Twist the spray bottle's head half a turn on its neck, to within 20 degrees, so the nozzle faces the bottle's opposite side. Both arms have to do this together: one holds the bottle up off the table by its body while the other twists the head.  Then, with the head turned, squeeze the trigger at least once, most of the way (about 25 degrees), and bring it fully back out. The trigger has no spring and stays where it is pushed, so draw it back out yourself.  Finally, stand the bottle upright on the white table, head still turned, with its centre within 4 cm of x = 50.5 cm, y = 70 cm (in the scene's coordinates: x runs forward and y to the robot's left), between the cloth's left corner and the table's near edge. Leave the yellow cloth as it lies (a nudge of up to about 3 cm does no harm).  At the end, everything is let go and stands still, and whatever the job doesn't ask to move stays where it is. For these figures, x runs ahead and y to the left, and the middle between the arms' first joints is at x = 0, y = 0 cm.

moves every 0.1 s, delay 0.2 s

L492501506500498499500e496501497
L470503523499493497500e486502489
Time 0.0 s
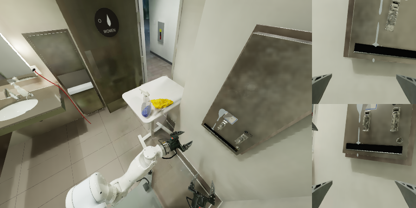C546 R582701286546480587587488452085e482715176 L564679344589509545546485413085e443715269

L438506543499486495500e474503478
L408507555501480494500e463501469
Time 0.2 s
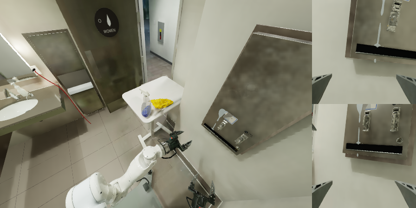C546 R582701286546480587587488452085e482715176 L559680348587507549549484415085e440715266

L386506556505477496500e455497463
L374500548508476500500e453492461
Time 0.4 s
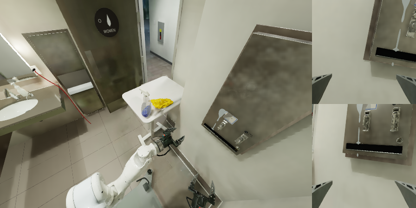C546 R582701286546480587587488452085e482715176 L540680359579502561560481422085e434716261

L376491534511477503500e455487462
L392481519513481505500e460484466
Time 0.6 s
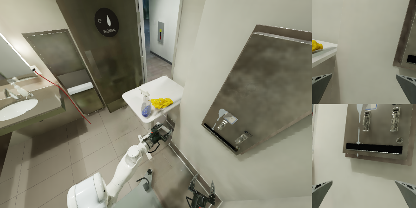C546 R582701286546480587587488452085e482715176 L514681370567498574573485433085e424714253

L419480508511486507500e469485474
L451485502507492505500e481489484
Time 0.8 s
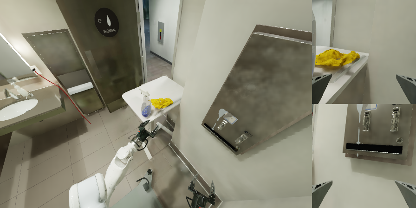C546 R582701286546480587587488452085e482715176 L491677375556492582582493443085e417711246

L481493499503497502500e492495493
L496499499
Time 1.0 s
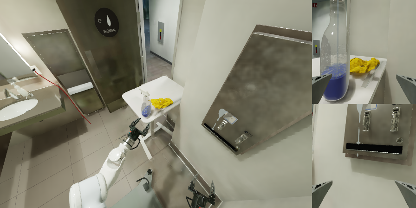C546 R582701286546480587587488452085e482715176 L480673375551490585586499449085e412709243

hold
hold
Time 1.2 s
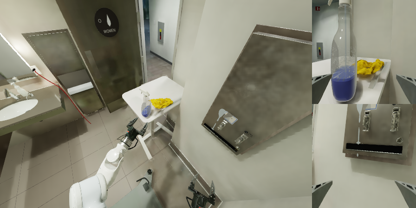C546 R582701286546480587587488452085e482715176 L479673375551490586586500449085e411709242

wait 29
L496499511
L492498522
L493498532
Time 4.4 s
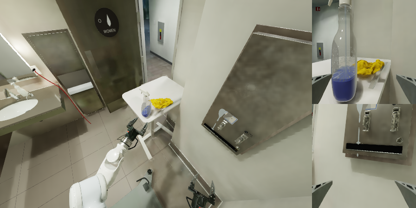C546 R582701286546480587587488452085e482715176 L478673376551489586586500449085e411709244

L497498536
L499498533
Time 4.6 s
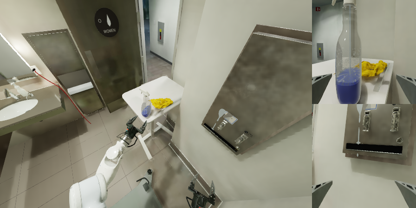C546 R582701286546480587587488452085e482715176 L477672382551489586586500449085e411710250

L504497532
L509497534
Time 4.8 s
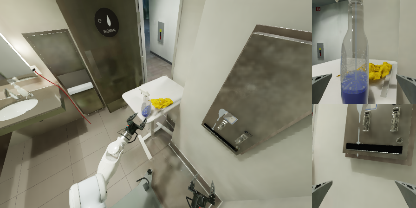C546 R582701286546480587587488452085e482715176 L477671389551489586586500449085e412712257

L510497532
L512498531
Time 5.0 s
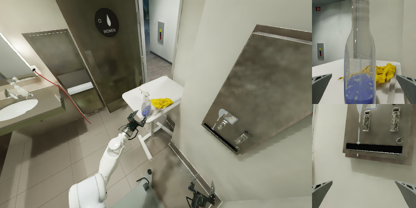C546 R582701286546480587587488452085e482715176 L478670396551489586586500449085e414712264

L515498532
L511498521
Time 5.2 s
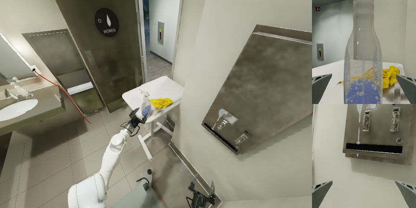C546 R582701286546480587587488452085e482715176 L481670402551489586586500449085e416712271

L506500512
L505500509
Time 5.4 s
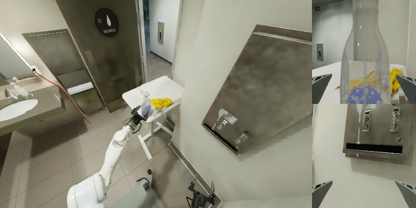C546 R582701286546480587587488452085e482715176 L483669407551489586586500449085e417712276

L503500506500500500460
L501500502500500500460
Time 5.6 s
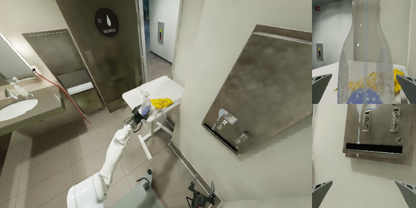C546 R582701286546480587587488452085e482715176 L484669409551489586586500449085e418712278

L500500501500500500460
L500500500500500500460
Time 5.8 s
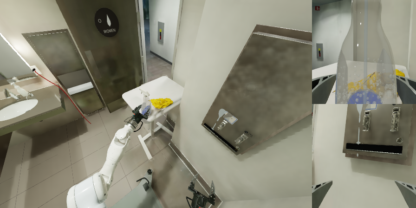C546 R582701286546480587587488452085e482715176 L484669409550489586586500449056e419712278

L500500500500500500460
L500500501500500500460
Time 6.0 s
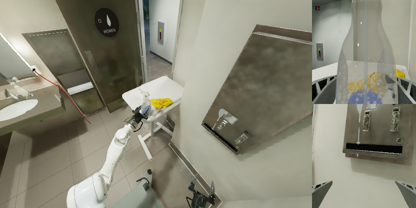C546 R582701286546480587587488452085e482715176 L484669409550489586586500449056e419712278

R499498502 L500492501
R498497503499498500500 L500483500
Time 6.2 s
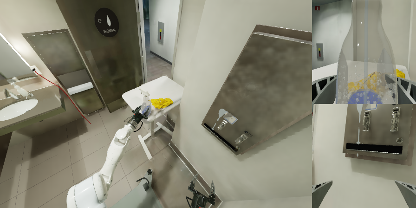C546 R582701286546480587587488452085e482715176 L484669409550489586586500449056e419712278

R496492507499496500500 L506471497504501502490
R496488509499496499500 L511460495509502504490
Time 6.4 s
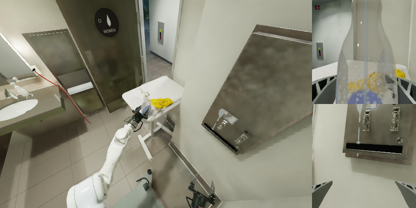C546 R582701286545481587587488453085e483715176 L485669409551491586586500449056e419712280

R494483513499494499470 L519464492513503506490
R492481516498493499470 L524472489516504508490
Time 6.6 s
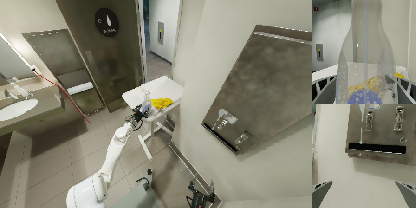C546 R581699288542482589589488455085e484715176 L487662408552488585586505448056e418711282

R490476519497491498483 L527477488517505509490
R488474522497489498500 L526479489516505509490
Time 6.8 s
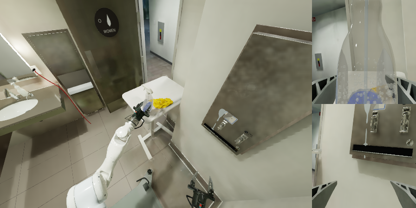C546 R580696291538483591591487460058e487715177 L492655406555482582583516447056e416709285

R489471523497489498500 L526482489516505509490
R488471524497489498500 L525485489516504509490
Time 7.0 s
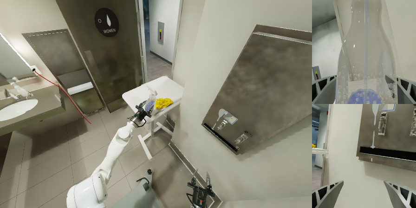C546 R577692296530486594593485468056e492715178 L497652404559476577580528447056e414708287

R493479515499493498500 L515492494510503506490
R493480515498493499500 L515496494510503505490
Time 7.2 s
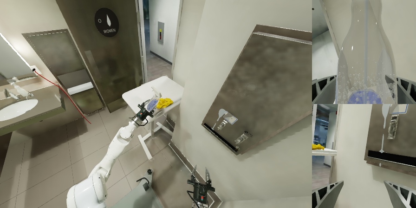C546 R575686300523488597596484476056e497715180 L503649402563472572576540449056e413706290

R489480520496490500500 L520498492514503507490
R492480515498493498500 L515500493509502505490
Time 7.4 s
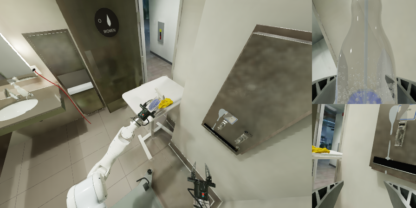C546 R573684303518490598597484480056e503715182 L505648401566469569574546450056e412705291

R494482515498494498500 L514500494509502505490
R490480521496490499500 L520498491514504508490
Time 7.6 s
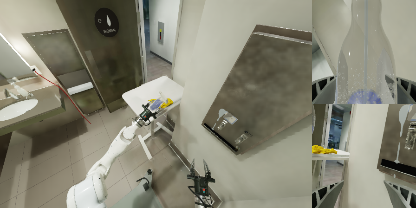C546 R571678306512490599597482486056e507714184 L509649399569468565570553452056e411704293

R493482515498493499500 L515499494510503505490
R494482515498493499500 L514499496510502505490
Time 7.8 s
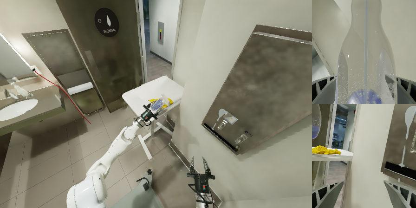C546 R569675311505494600598481494056e512712187 L514650397573466560565562456056e410703294

R489481521496490500500 L520499492514503507490
R493481515498493499500 L514497494510503505490
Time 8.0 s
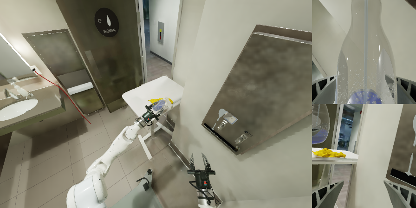C546 R568673313501495600598481499056e517710190 L517650396575465557562567459056e410702296

R493482515498493499500 L513498495510502505490
R490481520496491499500 L519498492514503507490
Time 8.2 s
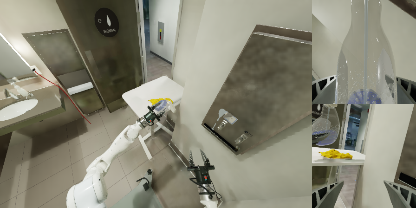C546 R566667317495496600598480504056e522708193 L520651394578464552558573463056e410701298

R494481515498494498500 L515498494509503504490
R494482515498493499500 L514497496510502505490
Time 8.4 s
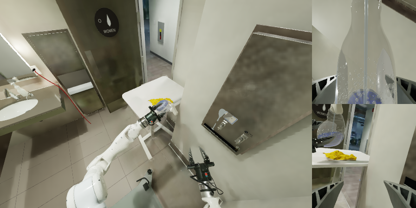C546 R564664321488500599597480511056e526705196 L525652392581464546552580469056e410699300

R490482519497490500500 L520497492515503507490
R494484514498494499500 L513496495510503504490
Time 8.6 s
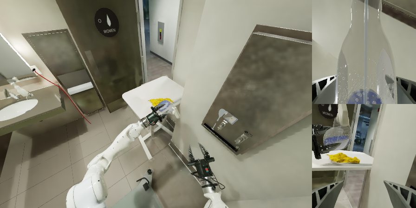C546 R563661323484501599597480516056e531701200 L528653391583465543549583474056e411698303

R496488511498496500500 L513497496509502504490
R494489512498494500500 L517497494512502506490
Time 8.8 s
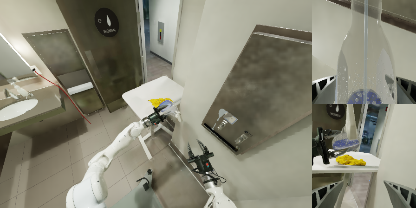C546 R561657326479502598595479521056e534697203 L531653389586465538544587479056e412696305

R494489510499495499500 L514496494510503504490
R497493507499497499500 L510495497508502503490
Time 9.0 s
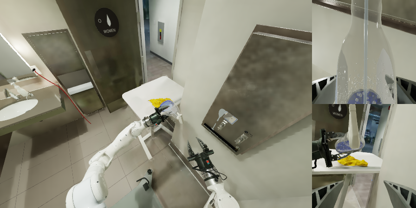C546 R560655328475504597595480526056e536694205 L535654387588467533539591486056e413695307

R497495506 L510496498508501503490
R497494505499498500500 L509495497507502503490
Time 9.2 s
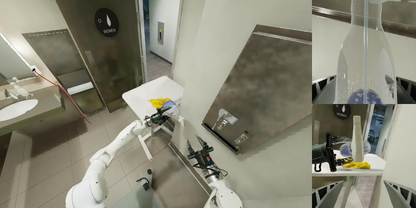C546 R559654330473505596594479528056e538692207 L538654386590468530536593491056e414694309

R497496504 L507494498506501502490
R498497503499498500500 L505494499505501501490
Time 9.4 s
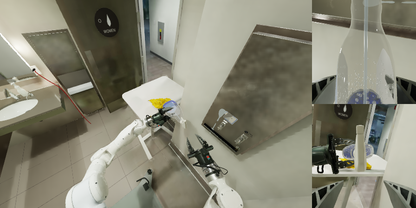C546 R559653331472505596593479529056e539691208 L540655385591469527533594495056e415693311

R498499502 L503495499503501500490
R498498503 L503494500503500501490
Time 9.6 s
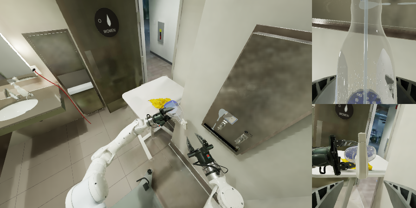C546 R558652331471506595593479530056e540689208 L542655385592470525532595498056e415692311

R498498503 L504494499504500501490
R498497503500498500500 L505494499505501501490
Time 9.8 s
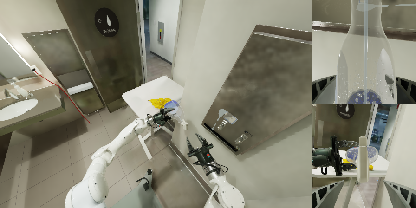C546 R558651332470506595593479530056e540689209 L542655384593471524530595499056e416692312

R499498502 L503494500503501500490
L499493502
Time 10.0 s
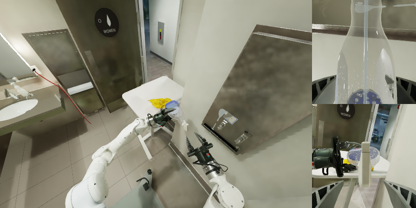C546 R558651332469506595593479531056e540688209 L544655384593472522529596502056e416691313

L498493502
L498494501
